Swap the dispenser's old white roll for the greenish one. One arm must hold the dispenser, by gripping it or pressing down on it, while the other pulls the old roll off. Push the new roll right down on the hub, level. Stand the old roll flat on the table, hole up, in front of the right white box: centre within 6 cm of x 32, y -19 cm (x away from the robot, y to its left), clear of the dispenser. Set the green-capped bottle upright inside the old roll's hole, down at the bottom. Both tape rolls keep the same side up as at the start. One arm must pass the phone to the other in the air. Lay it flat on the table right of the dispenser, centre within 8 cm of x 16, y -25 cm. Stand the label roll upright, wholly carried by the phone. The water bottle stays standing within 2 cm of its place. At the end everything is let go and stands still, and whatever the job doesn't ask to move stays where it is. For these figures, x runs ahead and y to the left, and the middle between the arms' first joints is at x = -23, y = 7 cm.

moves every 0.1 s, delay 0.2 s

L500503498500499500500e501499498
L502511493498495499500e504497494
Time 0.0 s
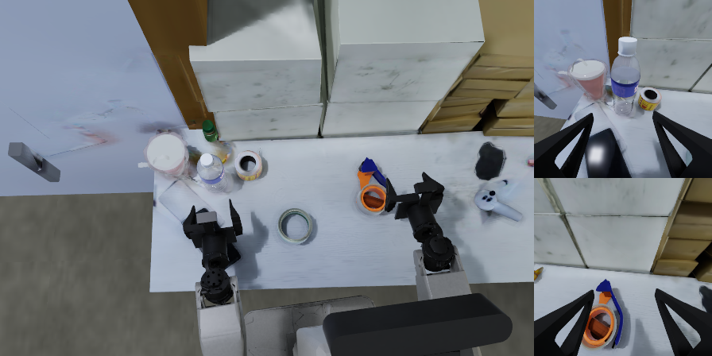C574 R584777329486535593599498515089e601767171 L463778312488536593599497514089e493766155

L503523486496490498500e508494488
L509535476494487497500e512490481
L511542467493484497500e514487477
L511544461492483497500e515485476
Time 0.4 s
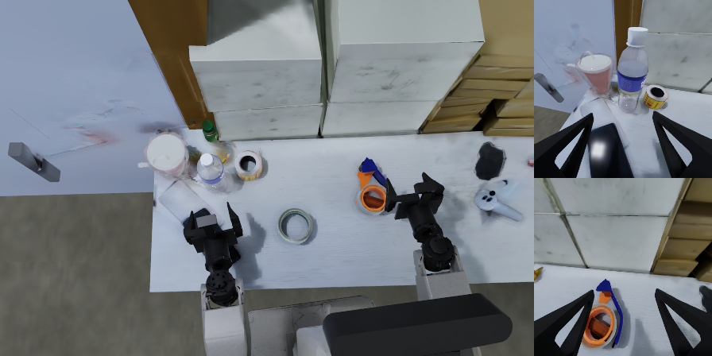C574 R584777329486535593599498515089e601767171 L462783309478538590597497525089e494765152

L513542457491483497500e515485477
L512537458491485498500e513486480
L512528465492489498500e510488484
L508518477495493498500e507492490
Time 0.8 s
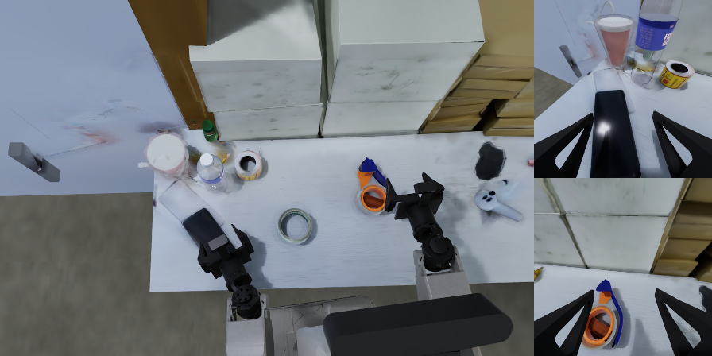C574 R584777329486535593599498515089e601767171 L465799293458548577587499549089e500760145

L504507490498497499500e503497496
L503502498
L503500500
L503499501
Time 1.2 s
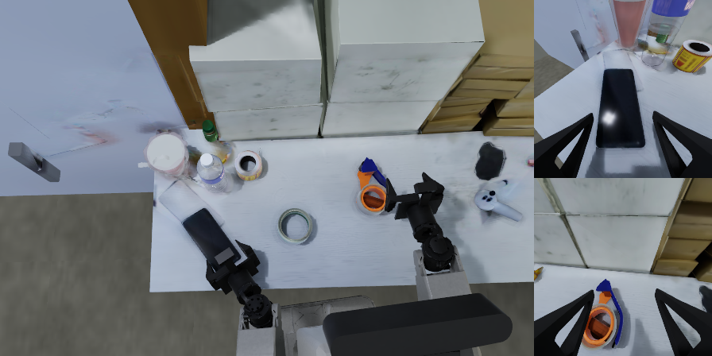C574 R584777329486535593599498515089e601767171 L467806285452553570583501556089e502757141

L502499501
L502499501
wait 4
L496504502500499500500
L493507504500497500500
L489513507500496500500e486509511
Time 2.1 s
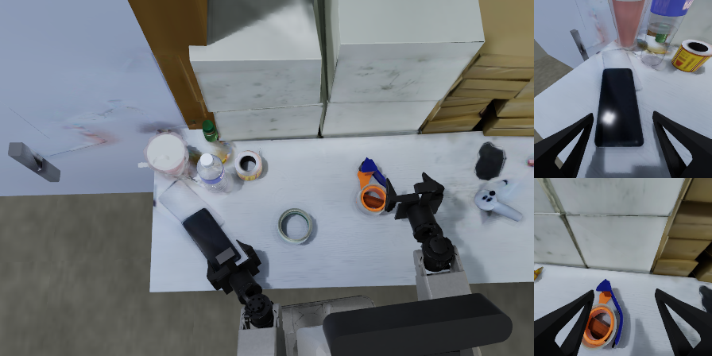C574 R584777329486535593599498515089e601767171 L468806285452553570583500556089e502757141

L485515511501496500500e482512515
L486514513
L489512512
L494509509
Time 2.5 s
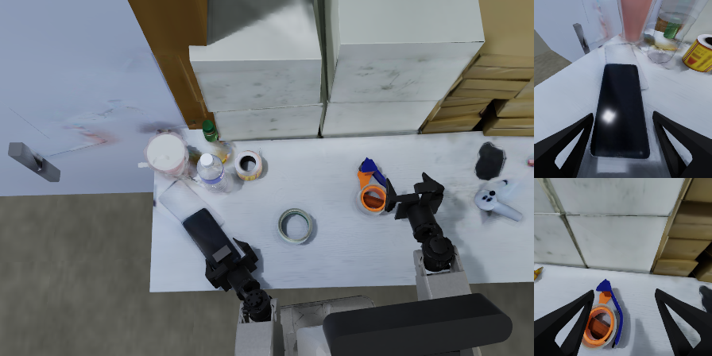C574 R584777329486535593599498515089e601767171 L464811287449554567580500560089e499760144

L495507507e488505507
L497503504e489503504
L498503502
L500504500
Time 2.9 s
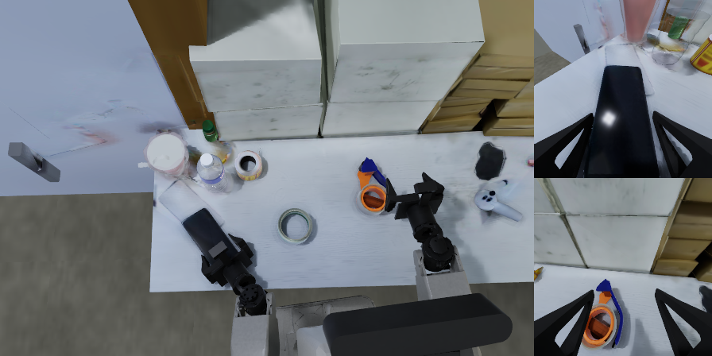C574 R584777329486535593599498515089e601767171 L462814290448553568579499561089e497762147

L500503500
L500503500
L499503500
L500503500
L500503500
L500503500499500500460
L501503500499500500460
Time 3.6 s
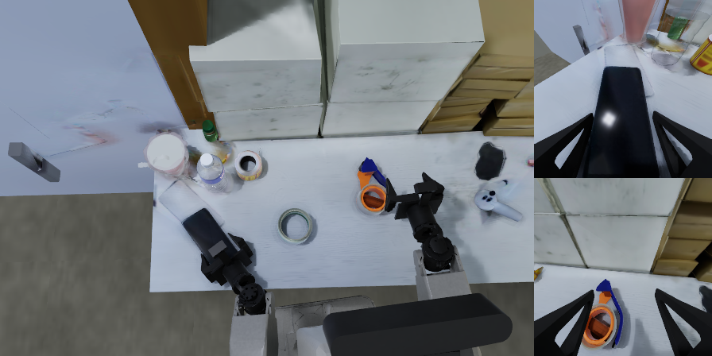C574 R584777329486535593599498515089e601767171 L462814291448552568579500561089e495762148

L502502500500501499460
L501502499500501499460
L502503499500501499460
L502502500
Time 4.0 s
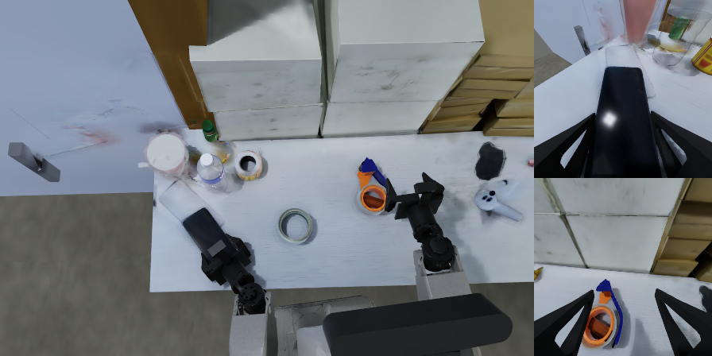C574 R584777329486535593599498515089e602767171 L461814291448552567579500561081e495763148

L502502501
R497500500500496500500 L502497501
R494500499500492499500 L503493501
R490500498499486498500 L507485498500503499490
R487500498499481497500 L509477495500505500490
R486499499499479497500 L520475492501513501490
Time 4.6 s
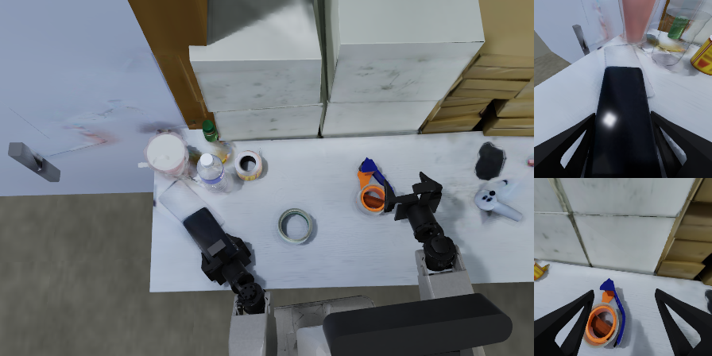C574 R582777329479536591597498523089e606767172 L461814291449553568580500560081e494762147

R487499499499479496500 L525474493502519502490
R486498499499478496500 L527477499502523502490
R486499499499478496500 L525478505502523502490
R486499500500478497500 L526478511502523502490
